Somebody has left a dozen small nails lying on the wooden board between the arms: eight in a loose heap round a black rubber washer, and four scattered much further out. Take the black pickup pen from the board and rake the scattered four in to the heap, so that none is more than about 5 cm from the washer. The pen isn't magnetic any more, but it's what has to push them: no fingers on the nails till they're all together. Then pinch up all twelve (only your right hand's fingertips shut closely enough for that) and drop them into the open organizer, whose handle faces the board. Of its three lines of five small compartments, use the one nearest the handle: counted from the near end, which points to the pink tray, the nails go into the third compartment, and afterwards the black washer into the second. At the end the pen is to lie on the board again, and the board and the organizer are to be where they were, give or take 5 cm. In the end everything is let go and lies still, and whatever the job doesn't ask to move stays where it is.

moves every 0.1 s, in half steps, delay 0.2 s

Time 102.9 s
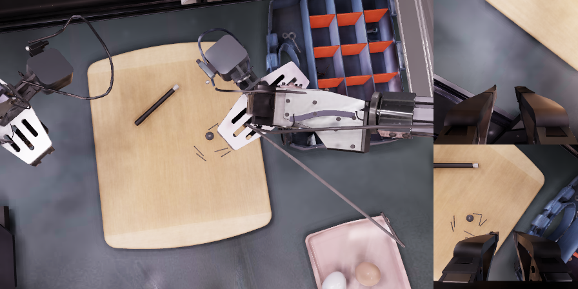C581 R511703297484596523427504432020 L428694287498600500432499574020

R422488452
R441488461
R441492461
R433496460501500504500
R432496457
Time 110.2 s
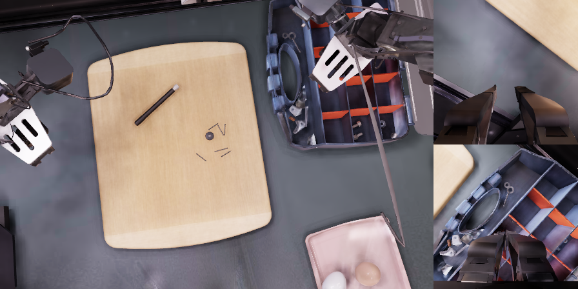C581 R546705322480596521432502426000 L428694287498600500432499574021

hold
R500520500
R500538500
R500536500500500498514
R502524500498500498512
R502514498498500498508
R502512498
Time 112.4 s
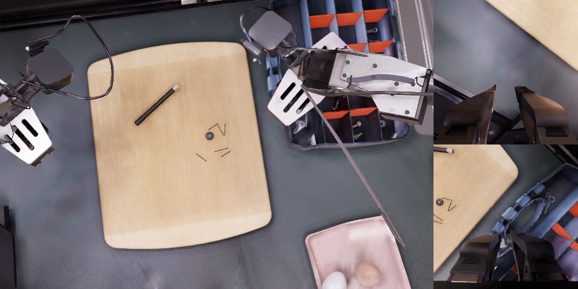C581 R527701306481596520435503424011 L428694287498600500432499574021

R441492461504494503500
R435492460
R427492449
R442490457501496504500
R441488459501496504500
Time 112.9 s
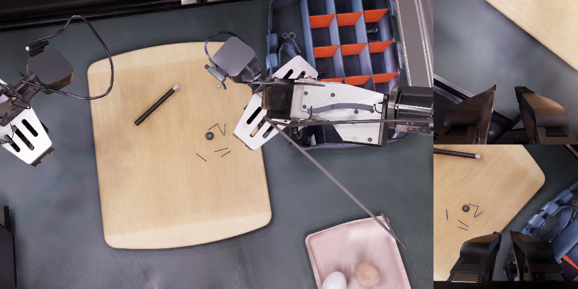C581 R514702297481596520436504423011 L428694287498600500432499574021

R436488458
R425490448501496504500
R444488457501494504500
R444492457
R436494458
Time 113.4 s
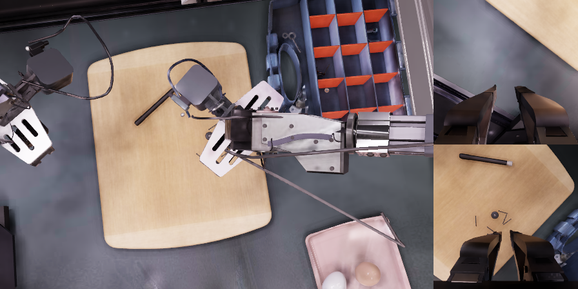C581 R503704288481596520438504421011 L428694287498600500432499574021

R436498454
R455516465
R471528477
R479530489
R485526494
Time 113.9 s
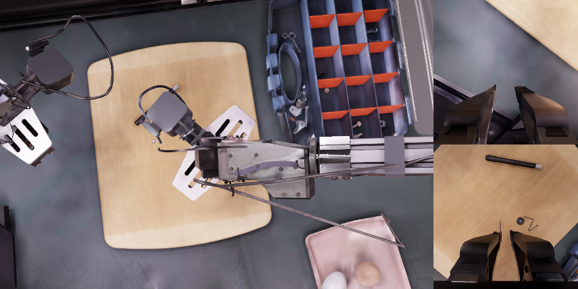C581 R494709282481596520438504421011 L428694287498600500432499574021

R489514492
R493512493
R495510493
R495510491
R497504491
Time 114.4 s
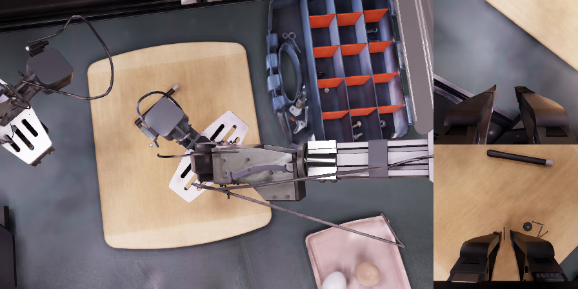C581 R492715282480596520438503421011 L428694287498600500432499574021

R497502493
R497504493
R497506493
R495506491
R499504494
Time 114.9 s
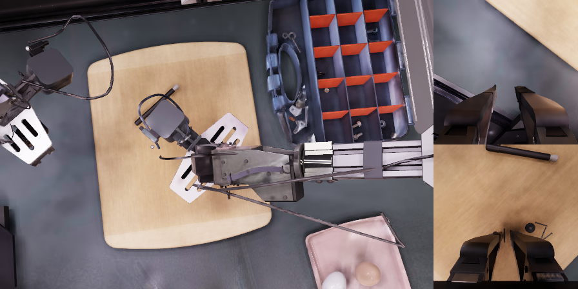C581 R492718282479596520438503421011 L428694287498600500432499574021

R501504492
R503504492
R503504492
R503506492
R503506492
R503506492
R503504492
R501504492
R503506492
R503506492500498498489
R503506492500498498489
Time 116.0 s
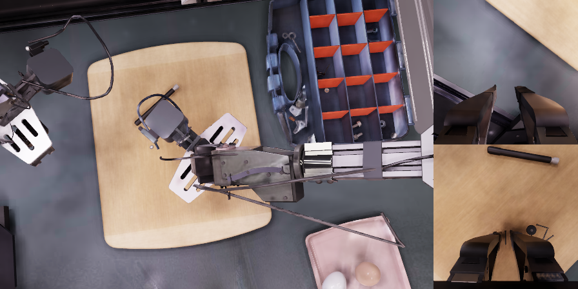C581 R492718282478595521438503421011 L428694287498600500432499574021

R503506490
R503506490
R503506490
R503506490
R503478490498490498500
R505450493498484498500
R525440510500482500500
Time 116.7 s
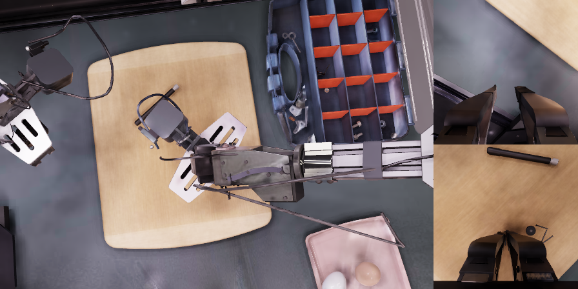C581 R492717282478595520440503420000 L428694287498600500432499574021

R538428530499484506500
R533438533501488508500
R536446540501492508500
R548454542501488506500
R552452542499488506500
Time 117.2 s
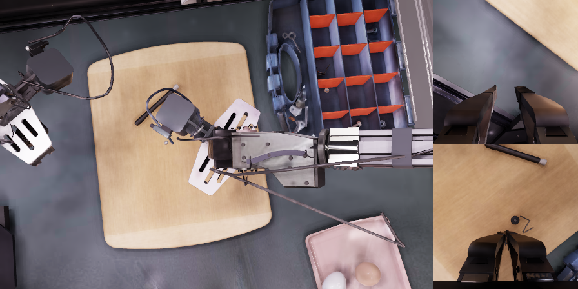C581 R500711286479596517451504413000 L428694287498600500432499574021

R555454551499490506500
R557458551499488506500
R557460549501488506500
R560466547501490506500
R562474548501488504500
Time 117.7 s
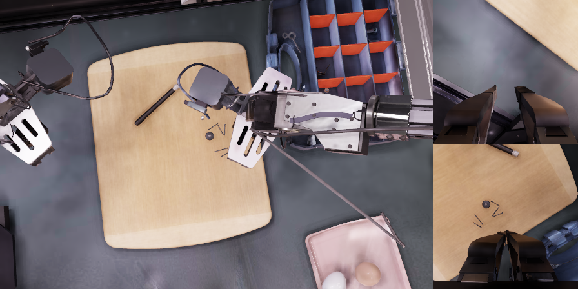C581 R513706296477596513460503408000 L428694287498600500432499574021

R559476549501488504500
R560480547499490504500
R560480547499490506500
R560482547499490506500
R562484548499490504500
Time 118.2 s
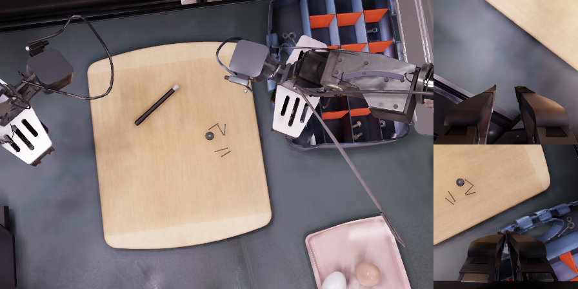C581 R527704306475596510471503404000 L428694287498600500432499574021

R558484545501490504500
R549486538501492504500
R540486530499494504500
R529492525499496504500
R524500518500496502500
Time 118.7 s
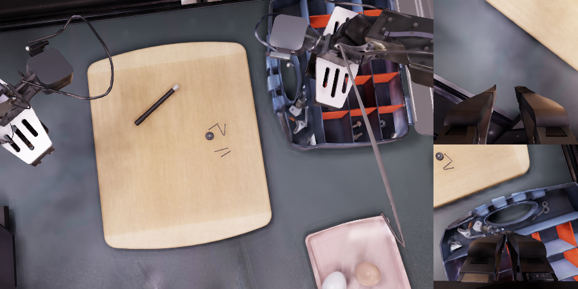C581 R540703315473596508479502402000 L428694287498600500432499574021

R518500513
R512500512
R510496512501498504500
R511498510
R510498512
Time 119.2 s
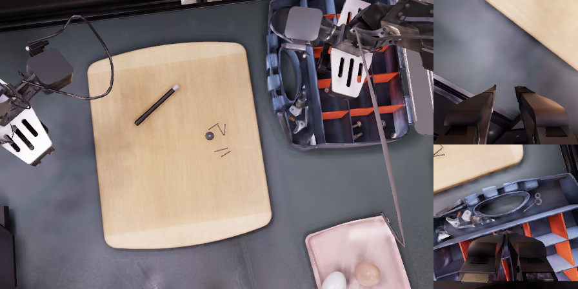C581 R544705318473596506482501402000 L428694287498600500432499574021

R509498509502498502500
R507496509
R504496503
R500494502
R498492500
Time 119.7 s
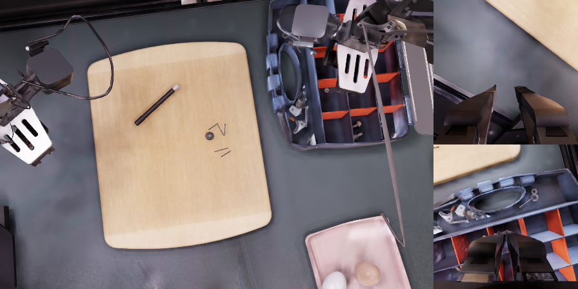C581 R546706320473596506483502401000 L428694287498600500432499574021

R498492502
R498492500
R498492502
R498494502
hold
hold
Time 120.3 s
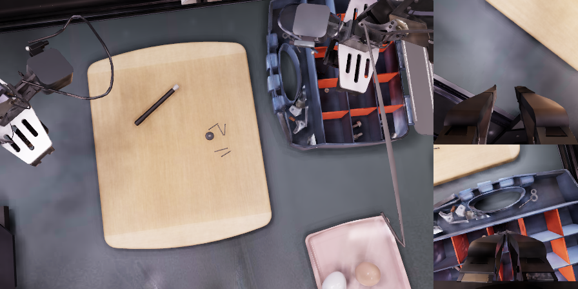C581 R546706320472596507483502401000 L428694287498600500432499574021

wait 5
R500520500
R500540500
R500538498498500500514
R503526496496500497512
R505516497496500497508
R505514497
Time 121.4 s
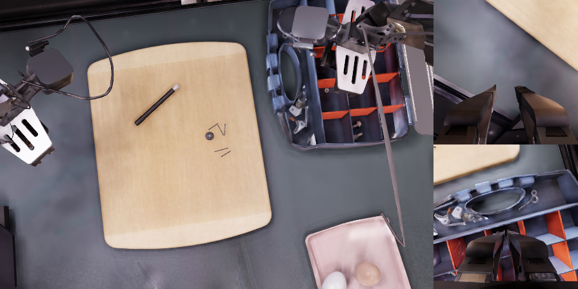C581 R546708320471595507483502401011 L428694287498600500432499574021

R505514495
R505514495
R499466494498490498500
R495420491500480500500
R467420479502478502500
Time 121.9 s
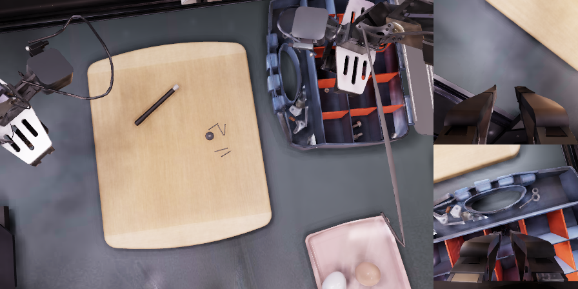C581 R547709319472596505485501401011 L428694287498600500432499574021

R443446465503482505500
R430472451504482503500
R425484444502480502500
R425494446502482502500
R427496447502482502500
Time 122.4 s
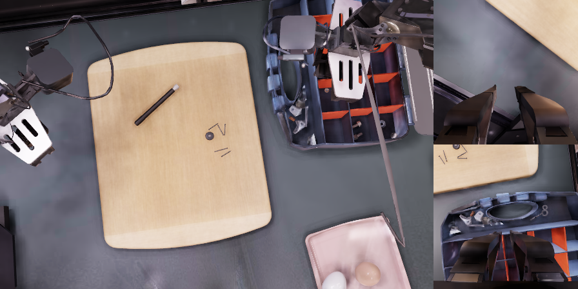C581 R538700312472596501499501400011 L428694287498600500432499574021

R443496461502486502500
R441496459502488502500
R436496456502488502500
R427496445502484502500
R442496455502486502500
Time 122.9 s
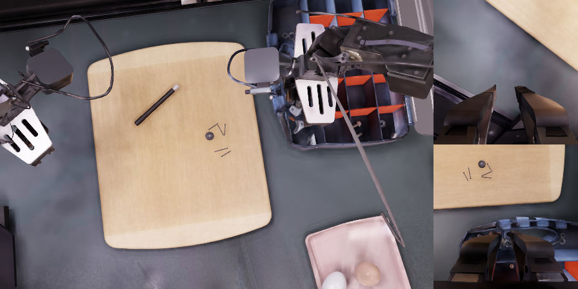C581 R526701303472596498509501400011 L428694287498600500432499574021

R442494457502486502500
R436494454500486502500
R427496445499484504500
R444494455499488504500
R442496455501488504500
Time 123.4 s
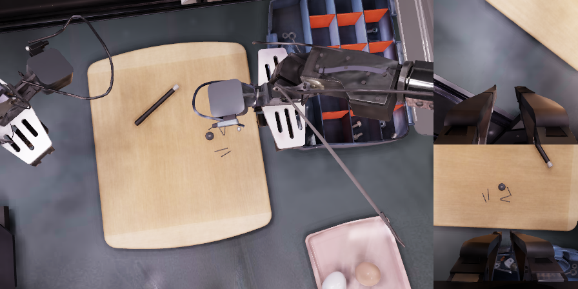C581 R514703293473596495521501402011 L428694287498600500432499574021

R436500452501486504500
R433502447502484502500
R452520458500488502500
R469532475499494504500
R479536489
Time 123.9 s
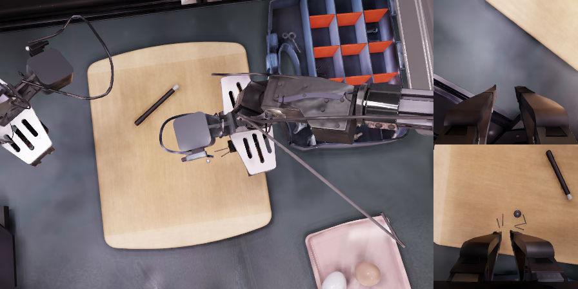C581 R503706284474596492530501405011 L428694287498600500432499574021

R485532492
R491520491
R496518489
R496516489
R498516490
